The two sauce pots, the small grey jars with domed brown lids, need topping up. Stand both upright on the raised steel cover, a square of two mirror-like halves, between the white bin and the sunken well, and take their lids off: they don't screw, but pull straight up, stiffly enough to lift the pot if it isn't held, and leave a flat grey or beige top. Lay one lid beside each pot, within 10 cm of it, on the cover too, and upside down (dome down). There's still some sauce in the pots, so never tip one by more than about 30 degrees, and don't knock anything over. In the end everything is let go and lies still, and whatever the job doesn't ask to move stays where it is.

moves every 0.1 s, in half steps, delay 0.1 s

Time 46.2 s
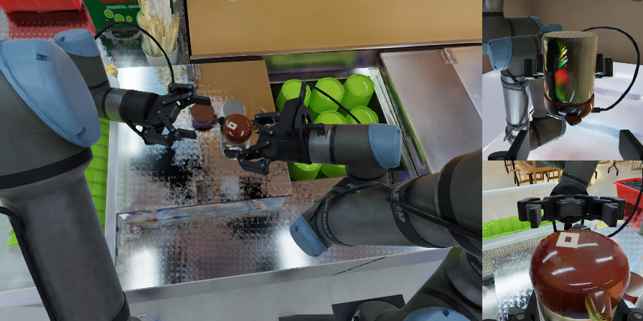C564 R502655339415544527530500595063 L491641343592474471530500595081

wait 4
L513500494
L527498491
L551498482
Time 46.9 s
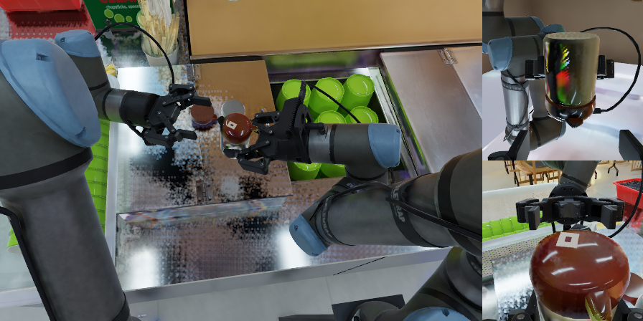C564 R502655339414544527530500595063 L493641342592474471530500595081

L566496476
L572496475
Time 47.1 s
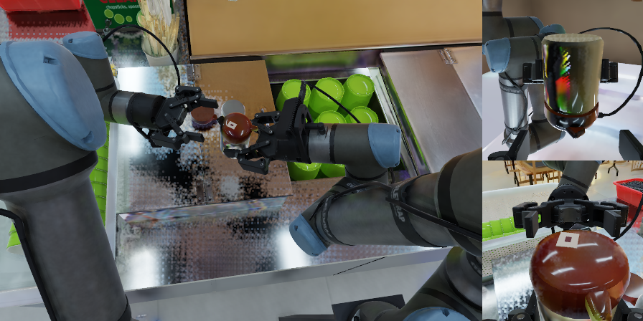C564 R502655339414544527530500595063 L498641340592474471530500595081

L567496478
L550498485500500500493
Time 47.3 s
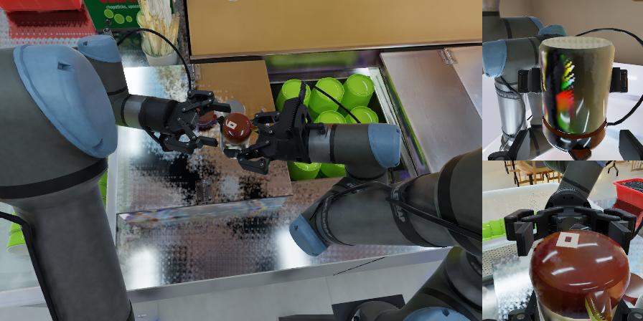C564 R502655339414544527530500595063 L504641338592474471530500595081

L538500488499500498493
L519500493499500498460
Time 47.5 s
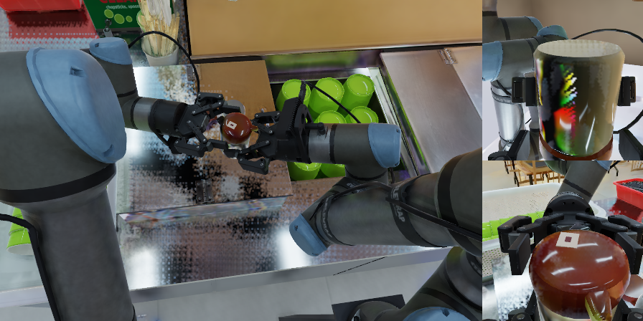C564 R502655339414544527530500595063 L508641337592474471530500595074

L510500497500500500460
L500500500500500500460
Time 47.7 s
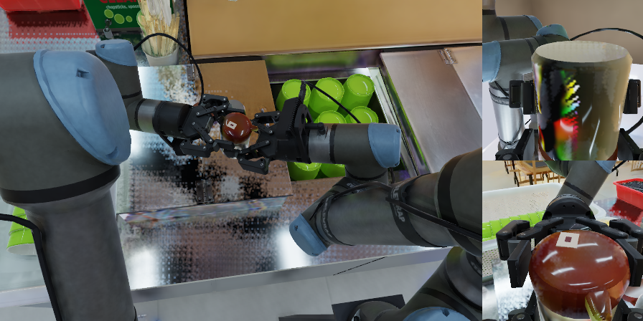C564 R502655339414544527530500595063 L509641336592474471530500595065

L502500499500502500460
L501486498500500500460
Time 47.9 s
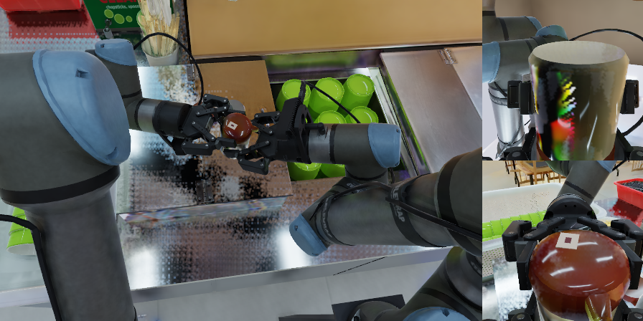C564 R502655339414544527530500595063 L509641337592474471530500595065

L500474500500502500460
L499458498
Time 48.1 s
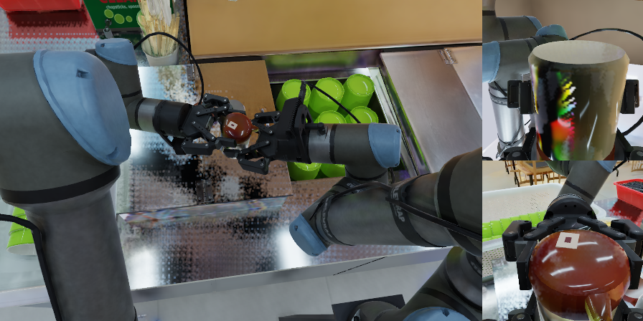C564 R502655339414543527530500595063 L509639336592474471530500596065

L500452500
L502468499
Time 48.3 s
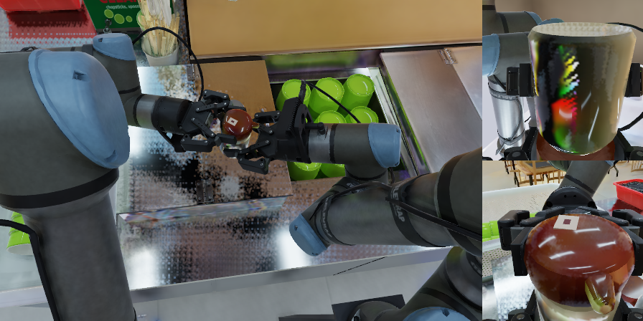C564 R502655339414544527530500595063 L509635336592474471530500595065

L502486499
hold
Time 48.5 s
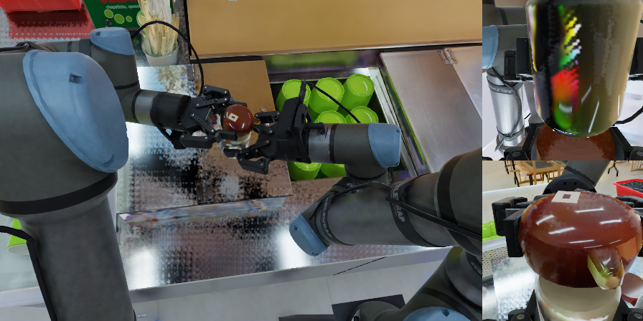C564 R502655339414544527530500595063 L509633336592474471530500595065

hold
R505518497 L494502502514498498490
R509536495 L490506503526496497490
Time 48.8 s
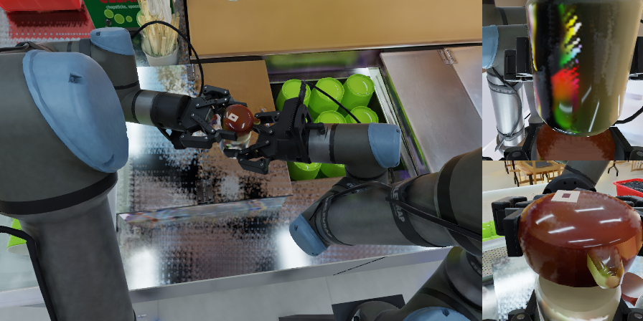C564 R502655339414544527530500595063 L509633336592474470530499595065

R519576493 L479512506554494492490
R523600494 L472516510572494489490
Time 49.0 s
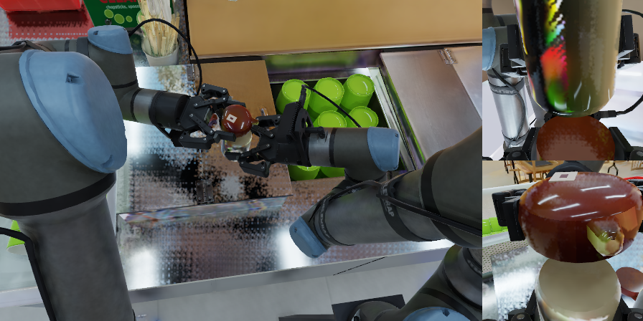C564 R504661339414544527530500595063 L508634337592477469529486595065

R527616491 L460520513598492486490
R525608491 L456524514608490486490
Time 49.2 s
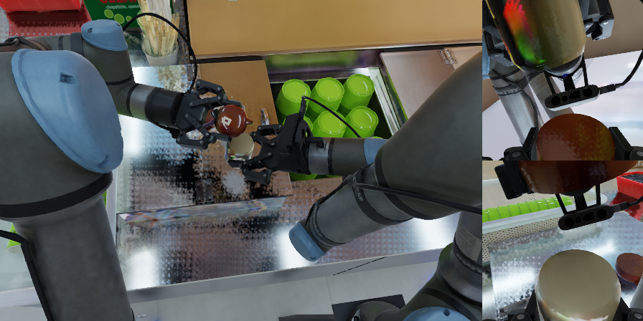C564 R506671338414544527531500595063 L504636338592482465525459588065

R515580494 L454528514616490484490
R508556498 L458532513616492484490
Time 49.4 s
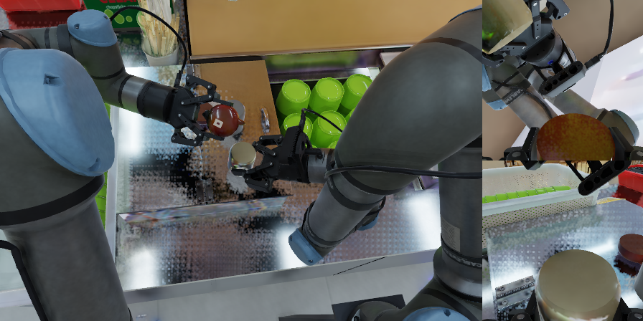C564 R508680337415544527531500595063 L500639339593491463520429568065

R500530500 L462540512615496482490
R500524500 L467546509615500480490
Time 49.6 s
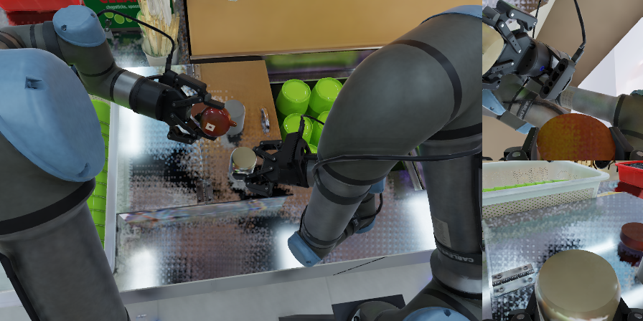C564 R508683337415544527531500595063 L497642340593500463515409538065

R500512500 L475558507615508480490
R500506500 L481562505615512482490
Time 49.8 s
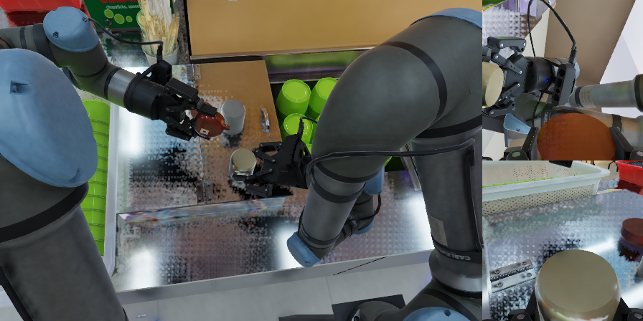C564 R508685337414544527530500595063 L494647341593507463508400503065

R500502500500500500523 L488574503615516482490
R498502501500500500523 L492578502615520482490
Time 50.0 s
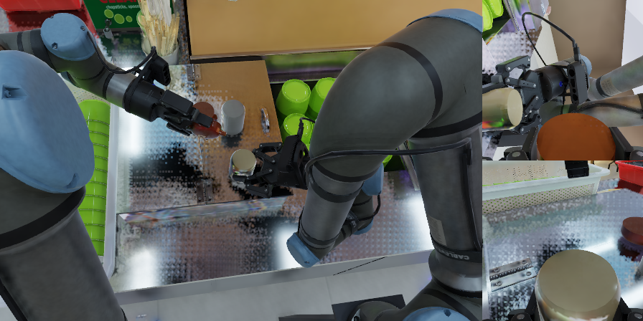C564 R508685337414544527530500595063 L493653341592516463502406467065

R498502501500500500523 L500590500614526484490
R498500501500500500519 L506594498612528487490
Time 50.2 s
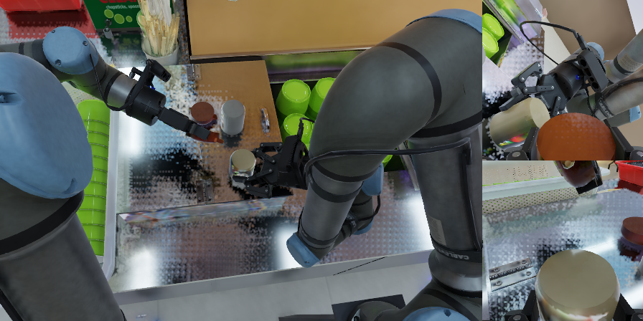C564 R508685337414544527531500595080 L493661342590524464494424435065

R515490494500500500505 L509596495608530488490
R530480490 L509592495606530486490
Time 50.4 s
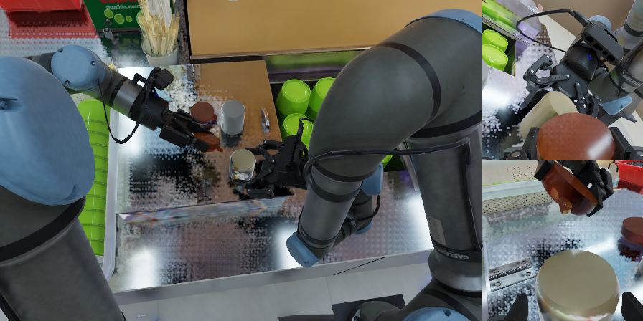C564 R508685337414544527530500595086 L493670341588533466485451414065

R559458482 L508580498590526488490
R575446478 L506570498576522490490
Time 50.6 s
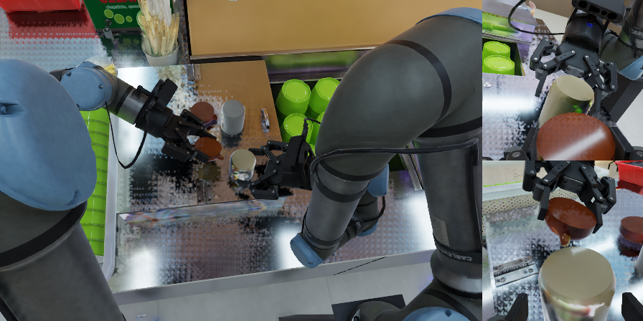C564 R513682336415544527530500595086 L494678341586540469475481405065

R569448480 L504554499542512495490
R552462484 L503548497520506497490
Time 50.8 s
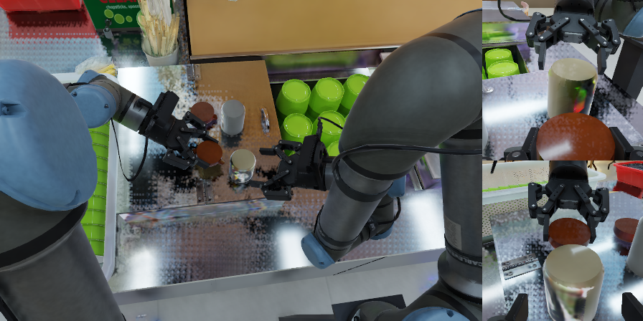C564 R520677333415544527531500595086 L494683341586544472470499405065

R523482492 L502528499
R512490497 L502512499
